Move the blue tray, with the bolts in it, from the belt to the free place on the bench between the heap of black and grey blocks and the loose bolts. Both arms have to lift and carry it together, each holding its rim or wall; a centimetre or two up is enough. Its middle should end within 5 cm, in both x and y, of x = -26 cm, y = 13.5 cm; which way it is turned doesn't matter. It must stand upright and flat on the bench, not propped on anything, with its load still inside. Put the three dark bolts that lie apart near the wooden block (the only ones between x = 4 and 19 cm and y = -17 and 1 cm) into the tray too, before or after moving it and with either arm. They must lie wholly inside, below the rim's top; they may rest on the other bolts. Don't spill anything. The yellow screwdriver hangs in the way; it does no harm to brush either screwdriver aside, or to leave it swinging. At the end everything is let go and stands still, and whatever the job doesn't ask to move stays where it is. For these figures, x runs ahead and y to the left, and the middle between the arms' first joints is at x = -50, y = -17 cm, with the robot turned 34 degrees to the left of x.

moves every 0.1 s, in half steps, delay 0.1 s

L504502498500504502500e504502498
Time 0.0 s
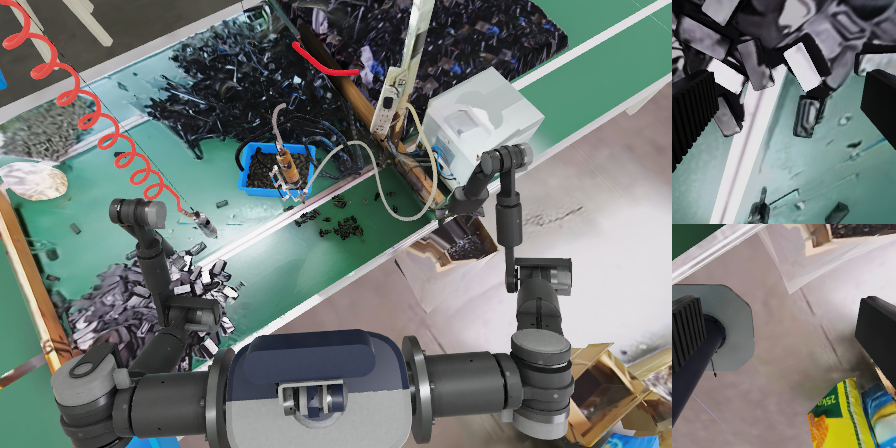C569 R590794358499600494600502506074e619760307 L384790331499600497422501563074e396771288

R506502500 L518502499501516510500e516504493
R506502500 L532504496501530520500e529510484
L548506493501542526500e542512474
L567504492500550528500e554514467
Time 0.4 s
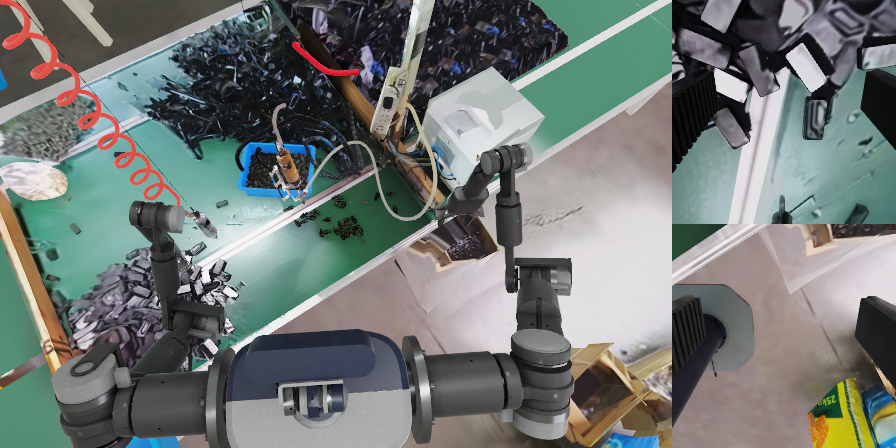C569 R590794358499600494600502506074e618760307 L387791330487599498433493573074e399772285

L581500491502556530500e562514461
L593492489504560530500e565514456
L599486486505558526500e565510456
L599480486507554522500e560506457
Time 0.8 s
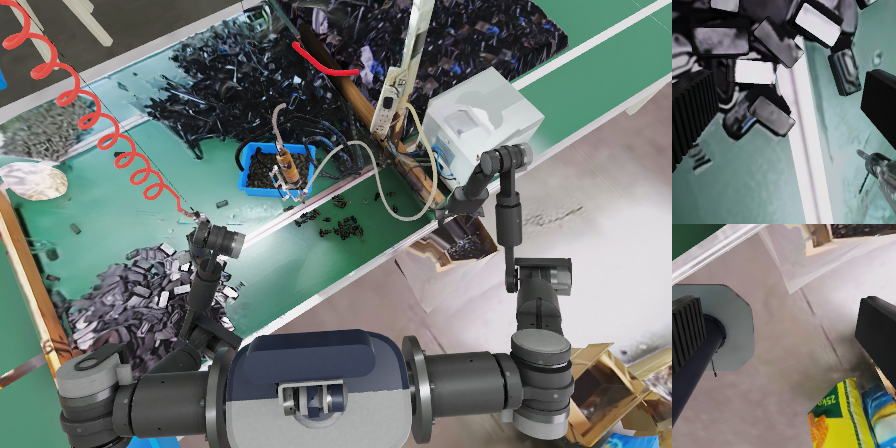C569 R590794358499600494600502506074e618760307 L405790328464593512476479595074e412775276

L591478485507548518500e554504461
L573480486505536512500e542500470
L547486491504522506500e527498483
L520492497502510502500e512498497
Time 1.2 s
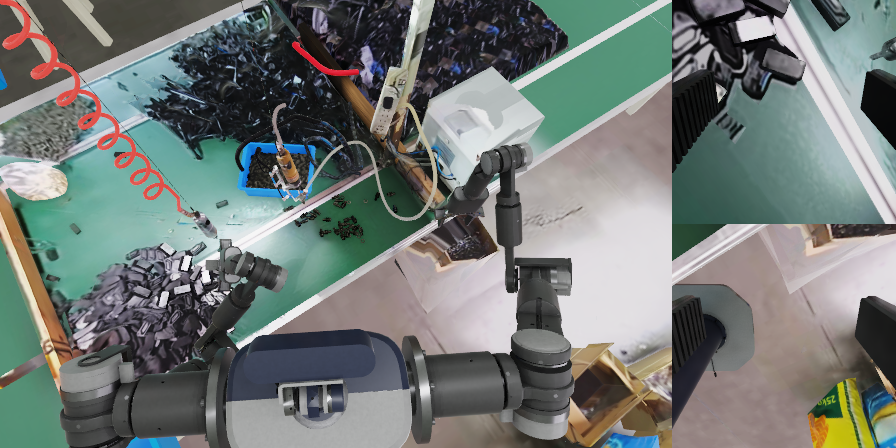C569 R590794358499600494600502506074e618760307 L419786325459588526504474596074e421776270

L508496500
L504496502
L504496502
L504496502
L504496502
L502496500
hold
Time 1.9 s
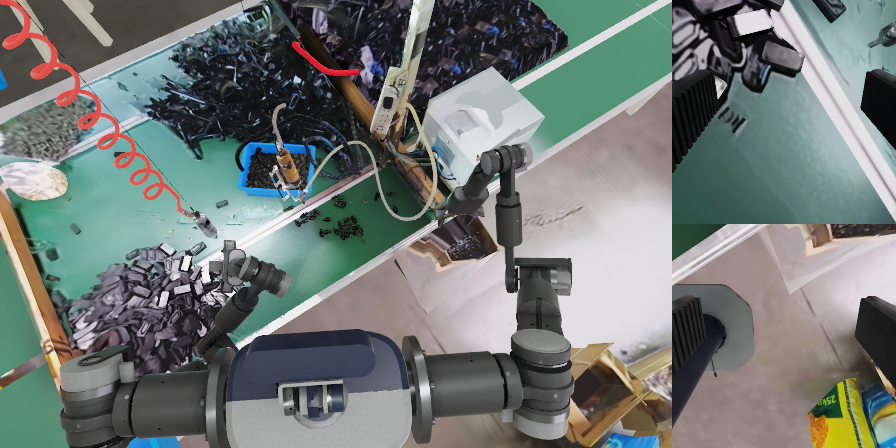C569 R590794358499600494600502506074e618760307 L420786325459588526505473596074e422776269

hold
L502500506500502500500e500500502
L503504522500508502500e496500504
L504506544500518504500e492500508
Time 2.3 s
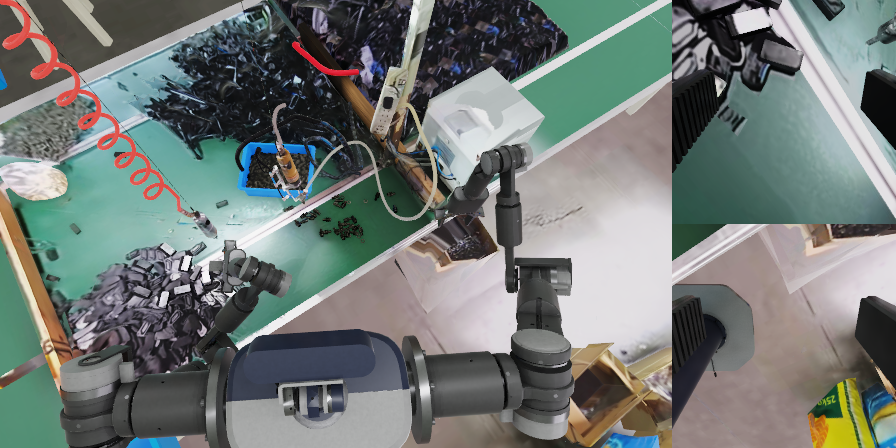C569 R590794358499600494600502506074e618760307 L421787327460588527508474596074e421776269

L504510564500528504500e487500509
L506512580502534506500e481500511
L505514594502538508500e477500515
L506516607501544510500e475498519
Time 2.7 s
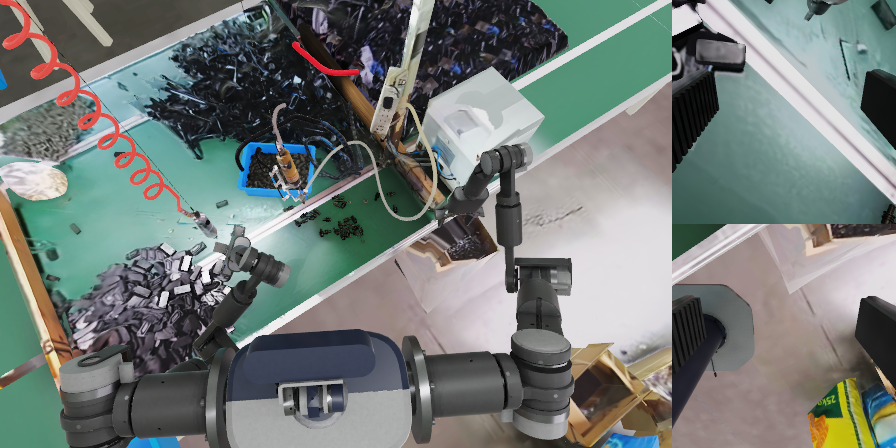C569 R590794358499600494600502506074e618760307 L423789345466586538535474590074e418776271

L508516615503548512500e473498519
L505516618503550514500e471498520
L505516620505550514500e471496522
L505514620507550514500e469496520
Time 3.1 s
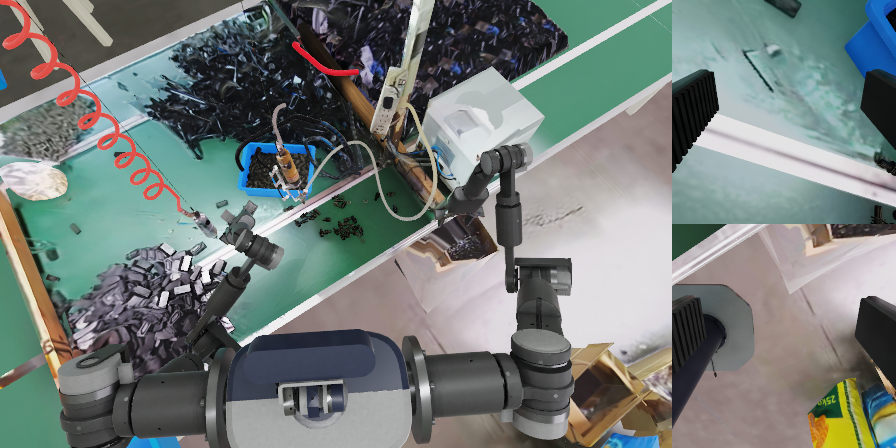C569 R590794358499600494600502506074e618760307 L427793371476581553570477568074e412776275

L503512618507550516500e469494522
L499508616511546517500e469494522
L498502610513544515500e469494518
L492500600513540515500e471494518
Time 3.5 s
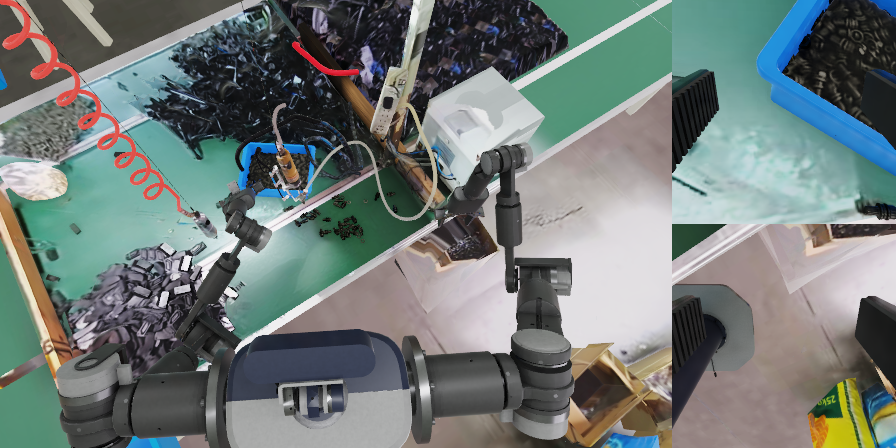C569 R590794358499600494600502506074e618760307 L429795397490574566593483533074e406775279

L489494594515536515500e473492519
L487492583515532515500e475492517
L486490571513526513500e477492515
L485488559513520511500e479494513
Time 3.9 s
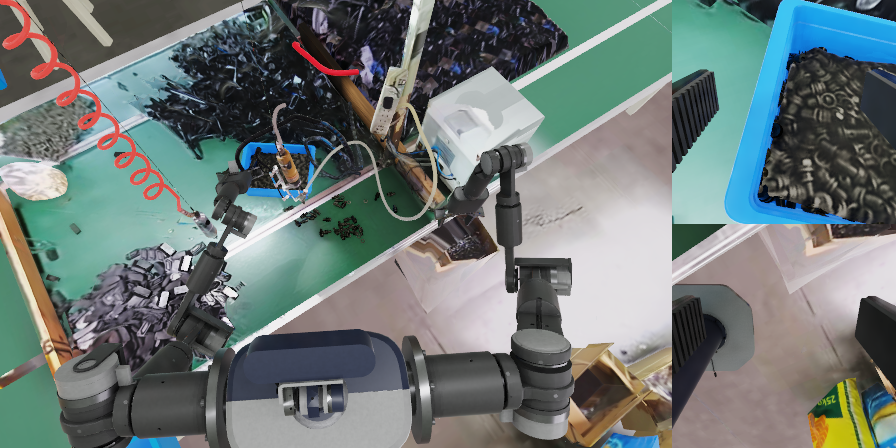C569 R590794358499600494600502506074e618760307 L428793415501566575599491506074e401774282

L483488547512516509500e483496509
L486492533508512506500e488496507
L493494520506506504500e494498504
L496498506e498500502
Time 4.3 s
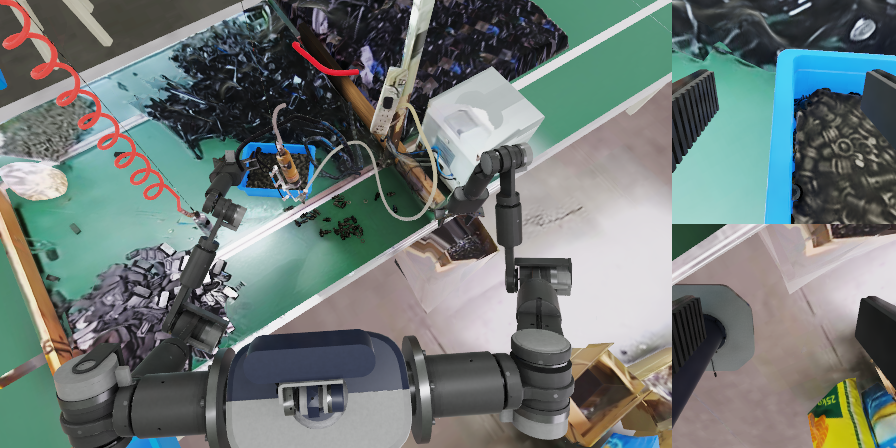C569 R590794358499600494600502506074e618760307 L426791423505561579600496497074e398773284

hold
hold
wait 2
R494492494500490498500e502494506
R481470481498464494500e507478518
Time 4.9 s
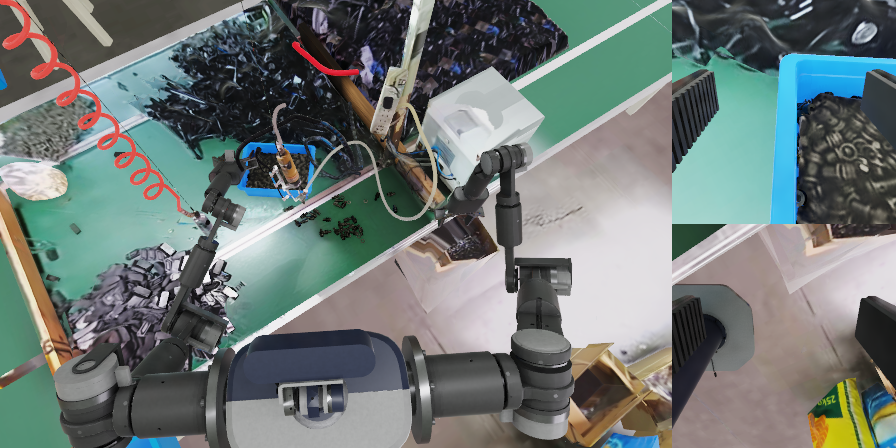C569 R590794357499600493600501507074e619759308 L425791423505560580600496496074e398773284

R476450465497436488500e510460533
R484442457495426482500e514450539
R498450460495434480500e514452535
R505466474497456486500e511466523
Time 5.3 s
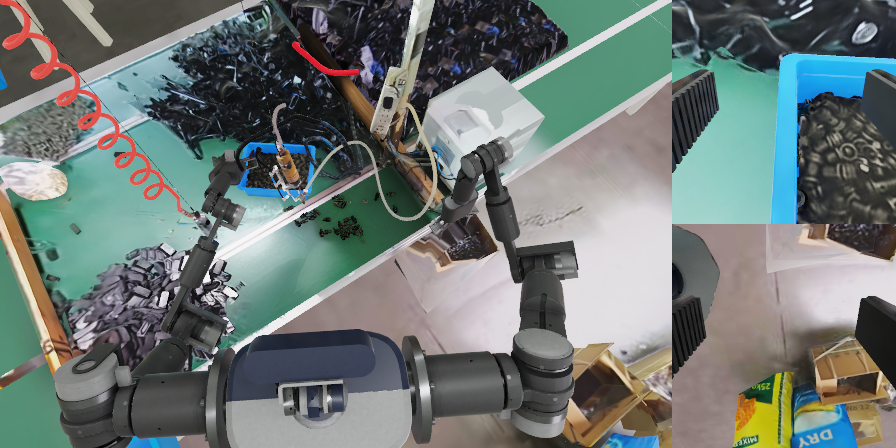C569 R586784347514599492583492556074e621752313 L425791423505560580600496496074e398773284

R504486492498484494500e505484510
R502496500
hold
hold
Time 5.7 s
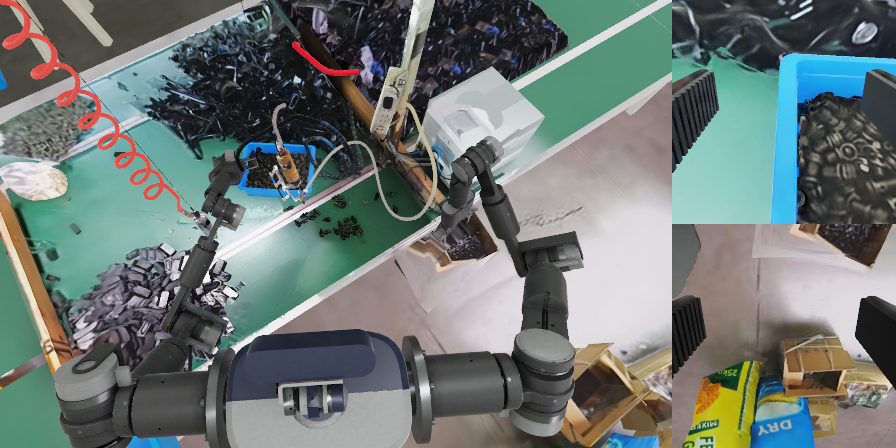C569 R587782346518598493578490562074e621749315 L425791423505560580600496496074e398773284

hold
R496504496500496498500e498502500
R487514487496482494500e488504499
R477526477493466490500e478506503
R468534468489454483500e468508504
R464538462487444479500e460508506
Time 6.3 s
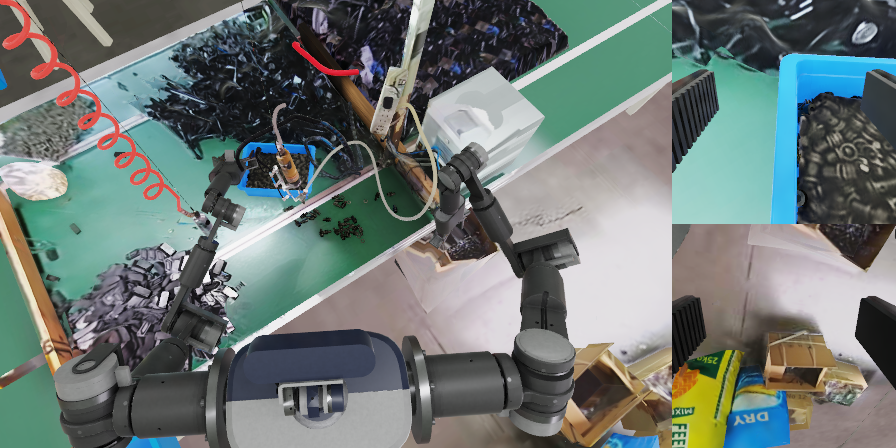C569 R584786342526596493565489575074e619750316 L425791423505560580600496496074e398773284

R462538460487436477500e458508506
R466536460485434475500e458508506
R472532464487436475500e458506506
R476526471489440477500e464504504
